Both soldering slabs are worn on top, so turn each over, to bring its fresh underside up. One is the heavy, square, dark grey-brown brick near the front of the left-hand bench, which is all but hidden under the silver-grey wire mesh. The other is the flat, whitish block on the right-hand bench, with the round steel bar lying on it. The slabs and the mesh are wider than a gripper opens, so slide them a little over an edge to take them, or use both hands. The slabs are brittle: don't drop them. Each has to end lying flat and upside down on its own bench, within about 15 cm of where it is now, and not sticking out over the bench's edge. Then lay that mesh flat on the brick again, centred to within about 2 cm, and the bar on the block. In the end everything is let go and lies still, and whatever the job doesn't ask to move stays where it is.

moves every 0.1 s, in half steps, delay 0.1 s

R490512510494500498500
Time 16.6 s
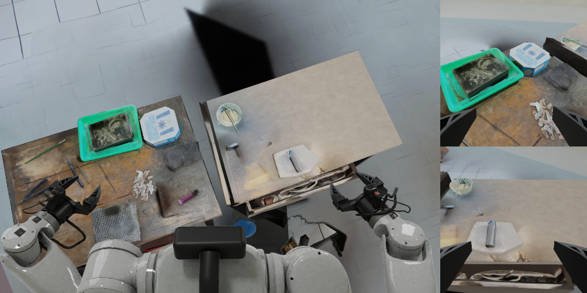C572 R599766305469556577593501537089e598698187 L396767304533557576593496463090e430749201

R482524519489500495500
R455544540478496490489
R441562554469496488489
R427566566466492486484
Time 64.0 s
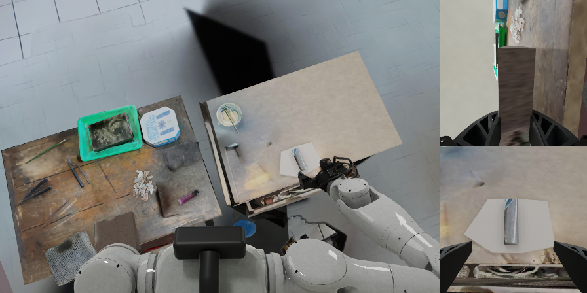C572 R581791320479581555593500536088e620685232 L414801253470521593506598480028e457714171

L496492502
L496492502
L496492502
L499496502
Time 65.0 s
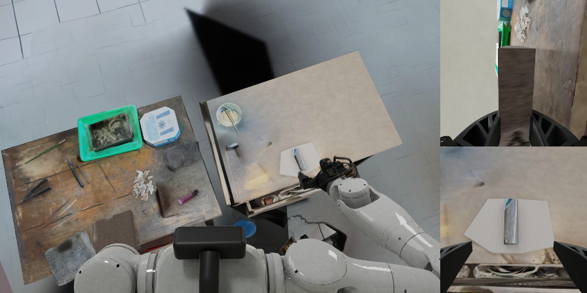C572 R581791320479581555593500536088e620685232 L413798255470521593515597483028e456712170

L484460540509492438490
L484456545512490433490
L489462541513488429490
L492468536515486425490
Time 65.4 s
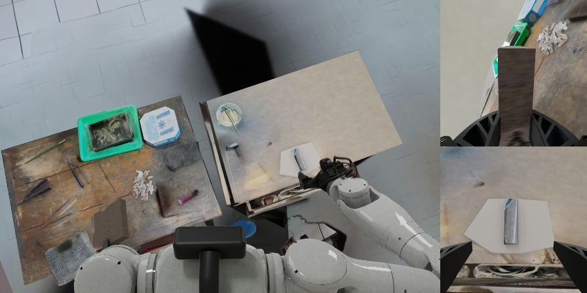C572 R581791320479581555593500536088e620685232 L410792262472527592556583493028e454707168

L494472533517486427490e477484494
L500482524518484425490e478490497
L499484519520480426490
L505494511520482426490
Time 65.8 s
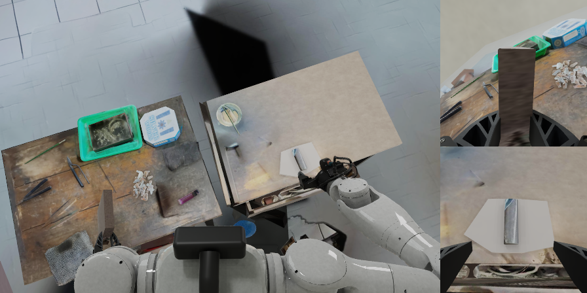C572 R581791320479581555593500536088e620685232 L407787267474529592591540513028e448703167

L513498506520484426490
L512498504520484426490e471490499
L512498504519484428490e490496500
L507498497520478429490
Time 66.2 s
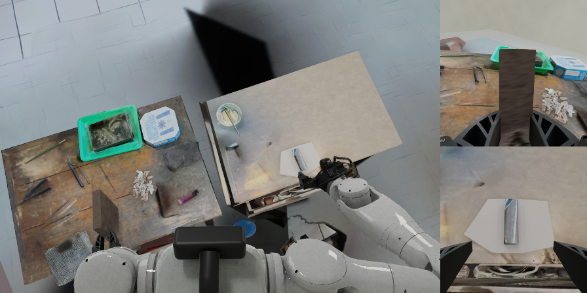C572 R581791320479581555593500536088e620685232 L407787268476531592594483530028e439700166

L509502494523478428490
L519512484524480427490
L516516477525480430490e526518501
L518522471527480433490e543528501
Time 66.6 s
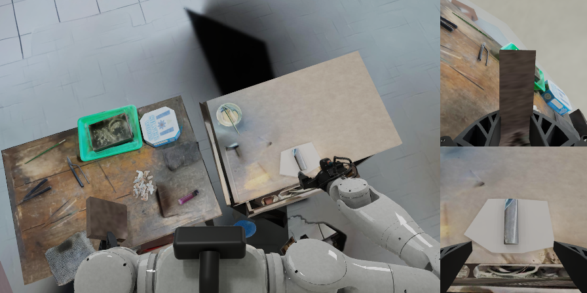C572 R581791320479581555593500536088e620685232 L410790264476530592558428538028e438701167

L511522466529474435490
L519534462528478439490
L527540458529480445490
L523546460524484456490e531550515
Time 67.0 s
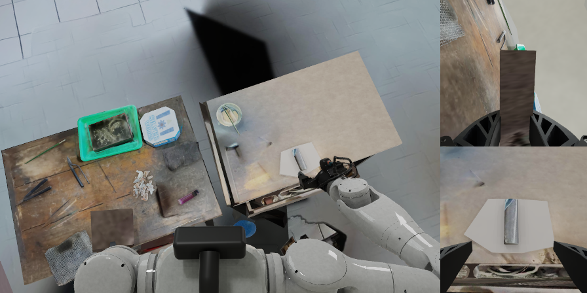C572 R581791320479581555593500536088e620685232 L412796257472525593517406530028e443706167

L521546463521486466490e530550516
L512538476515490481490
L508534489507496493490
L506526499504500498509
